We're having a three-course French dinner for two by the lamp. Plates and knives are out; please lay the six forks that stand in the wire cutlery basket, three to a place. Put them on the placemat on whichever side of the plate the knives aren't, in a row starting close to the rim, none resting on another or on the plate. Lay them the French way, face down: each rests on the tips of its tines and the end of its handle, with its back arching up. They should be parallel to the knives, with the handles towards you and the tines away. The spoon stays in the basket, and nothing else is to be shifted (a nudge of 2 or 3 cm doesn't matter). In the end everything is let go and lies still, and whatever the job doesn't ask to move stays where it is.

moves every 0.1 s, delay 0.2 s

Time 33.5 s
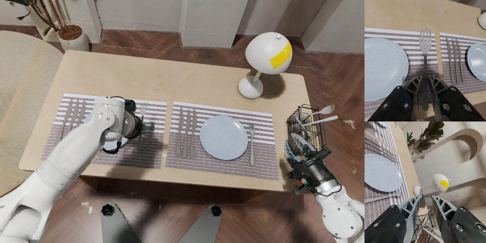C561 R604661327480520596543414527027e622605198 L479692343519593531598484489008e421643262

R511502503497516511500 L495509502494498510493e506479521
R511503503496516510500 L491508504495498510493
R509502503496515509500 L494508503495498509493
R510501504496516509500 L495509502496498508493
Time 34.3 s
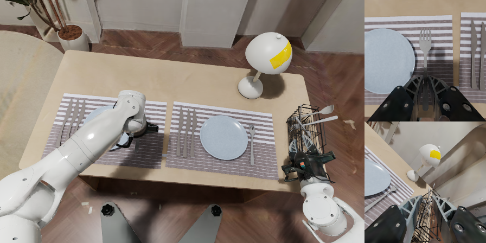C561 R615665329520534592575434508027e623606203 L476700343500598520600502493008e427635271

R509502506494515507500 L497507501e499490505
R509501507494516506500 L498507501e497487505
R508501507492516506500 L494504503
R508500507493514505500 L496503503
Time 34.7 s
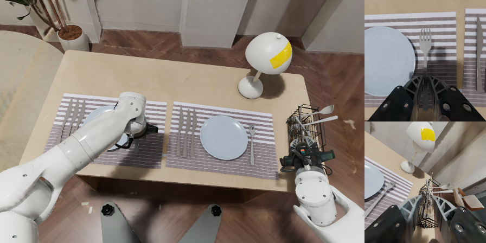C561 R619668330536547580583444496027e623604212 L476703343499598519600502493008e426632272

R506497507497508503500 L497502502
R505499505496508503500 L499503501e498490504
R507502504493511504500 L499504501e498488504
R505498506495508502500 L495501503
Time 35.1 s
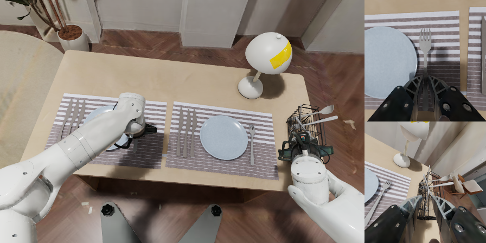C561 R620670331543556571585449489027e623602220 L477705343500598519600502493008e426631273

R506498506498505501500 L496502502
R506501505498504501500e498503508 L497503502
R505500503e499504504 L498502501
R503500501 L498502500
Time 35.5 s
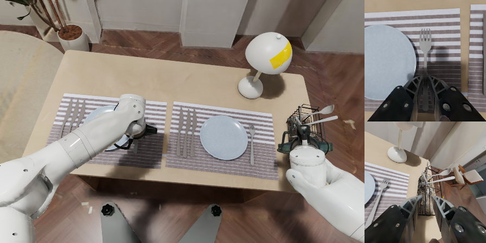C561 R622670334547562564586451484027e622601225 L476706344499598520600503493008e426628274

R503500500 L499501500e499494502
R503499500 Le499494502
R502499500 L497498503
R502499500 L498498502
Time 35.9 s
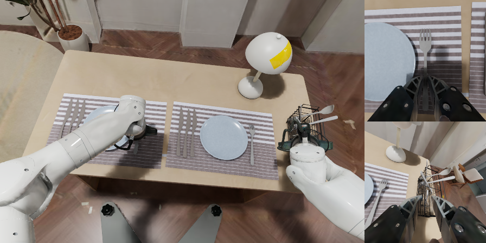C561 R622670334547562563586451484027e622601226 L476707343499598519600503493008e426628274

R502499500
hold
hold
hold
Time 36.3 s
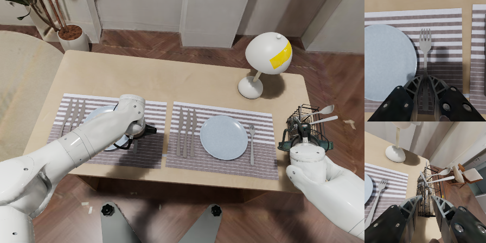C561 R622670334547562563586451484027e622601226 L475706344498598519600503494008e426627274

hold
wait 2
R503503503 L500505502
R505506505501501500500 L500509503
R504507505 L499511501
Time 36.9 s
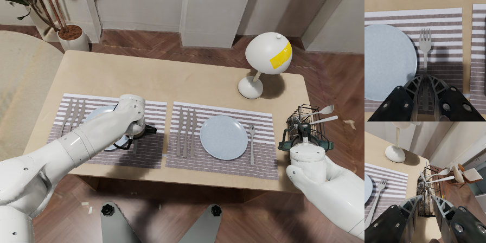C561 R623670334548561563585451483027e622602226 L475707345499598520600503494008e426628274

R503507504 L500510499
R502505505501500501500 L500510500
R502505505 L500509500499499500493
R502505504 L499509500e503496503
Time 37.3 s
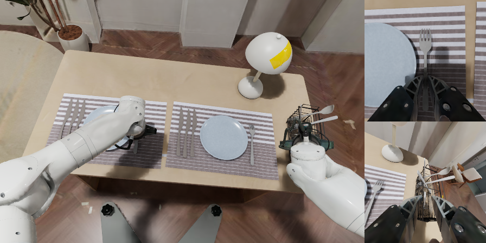C561 R625672336548561564586452481027e622602228 L475710346499598520600503494008e428628275

R501505504500500500500 L500508500e503495504
R500504502501500500472 L498504502500500501514
R499503501500500500472 L499501501500500500510
R499502500499500500485 L500500500500500500507
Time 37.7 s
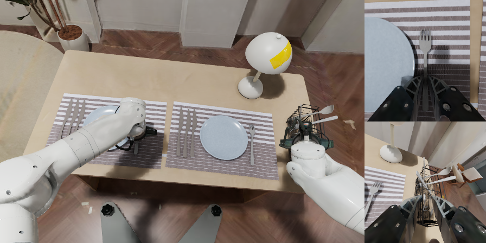C561 R626674337548560564586452481009e622602229 L475713346499598519600502495014e428628275

hold
hold
hold
R496493501 L500493500500500500510
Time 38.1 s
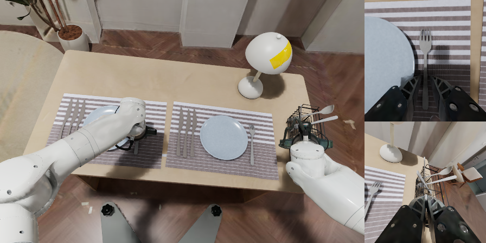C561 R626674337548560564586452481004e622602230 L475713346499598519600502495018e428627275

R492486501 L500486499500500500510
R489474503 L503476498500500500506
R489467502 L506471497500499499500
R490462503 L515471497500496496500
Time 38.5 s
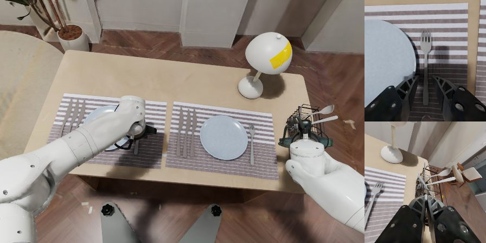C561 R624669337548561563585451481004e622601229 L475708345498598518600503495027e427626276

R491461503 L521475497500493494500
R492461503 L526479496500492492500
R492461503 L528481495499491491500
R491462503 L529483494499491491500
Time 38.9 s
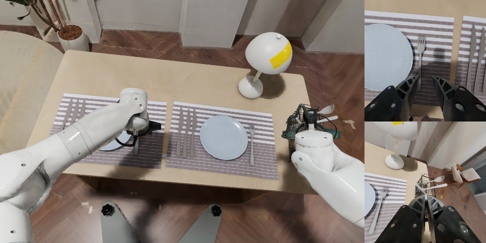C561 R620653338548561563585452481004e622599228 L484697342505598517600493507027e427623276

R491462503 L530483495499491492500e505493504
R482470502504499503497 L530484494498491492500e505493505
R473479501506498506497 L529485496499491492500
R468495498507496509497 L529485495499490491500
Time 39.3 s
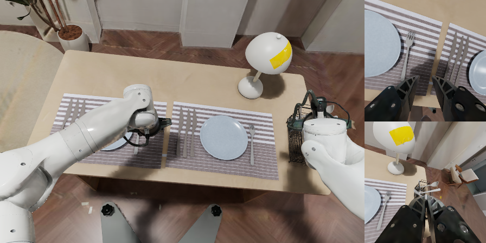C561 R616641339547561564586454480004e622598227 L495691340514598516597483519027e428622277

R468504496508496511497 L530485494499490491500
R468512494507496512497 L530486494498490491500
R468515495508495512497 L531486494498491491500
R470518495508495512497 L530486495499491492500
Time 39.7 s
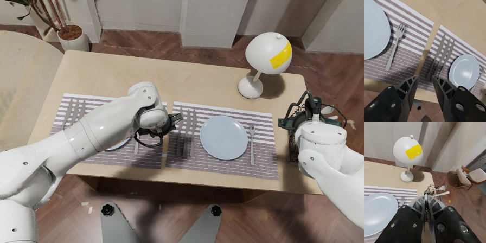C561 R603641338535559573593470480004e622598225 L506685338524596517589472535027e430622278

R470520494507496512497 L530487495498490491500
R471519494507496512497 L530487495498490491500
R471520493507495512497 L529487495499490491500
R473520493507496512497 L529487495499491491500
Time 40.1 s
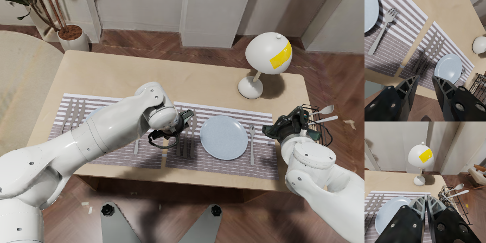C561 R590648338520553582598489484004e623601221 L518679336532593519579463548027e434623279

R474520494507496512497 L527488496498491491500
R475518494507496512497 L526489497498491491500
R477518494507496512497 L524490497498490491500e510517497
R478517495508495512497 L523491497498490491500e510519495
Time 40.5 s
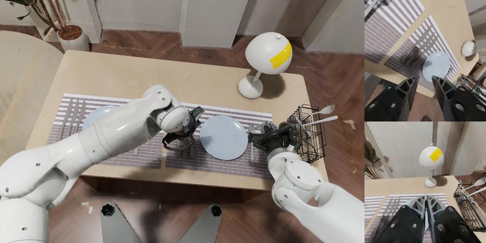C561 R579654336506544589599508489004e623602220 L529674335541589522566455560027e437626279

R479516495507495512497 L522492496498490490500
R482515495507496512497 L520493498499490490500
R483513496507496512497 L518495499498491491500
R485513496507496511497e498510506 L517497499498491491500
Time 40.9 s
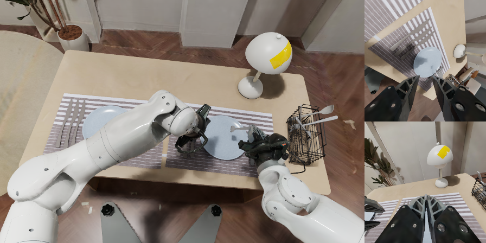C561 R571659335493532595596527498004e623604222 L537670334548583527549448570027e440632277

R487511497507496512497e498511507 L516497500498490491500e509520492
R488511497507496512497 L514499499498490491500e510522490
R489510497507496512497 L514500499498490491500
R490509497507496511497 L511502500498492492500
